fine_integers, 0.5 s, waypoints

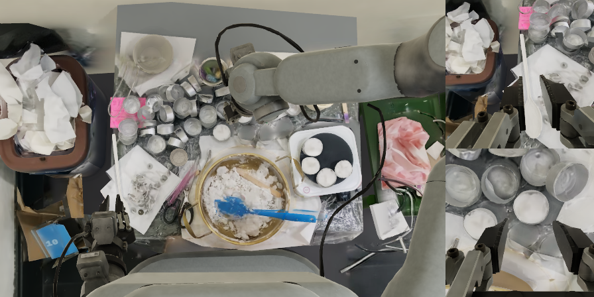R 386 -50 44, 1 1 -100, 36 -93 0, 47. L 207 214 100, 71 8 -70, 12 -99 0, 16. Camera 137 -1 1196, 15 0 -99, -1 -100 0
38605,-5033,4378,-30838,-5710,-132,4739,20692,21434,9999,-28471,-1627,-12009,1626

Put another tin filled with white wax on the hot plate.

38610,-5269,1637,-30683,-6788,30,4658,20691,21435,9996,-28478,-1617,-12002,1631
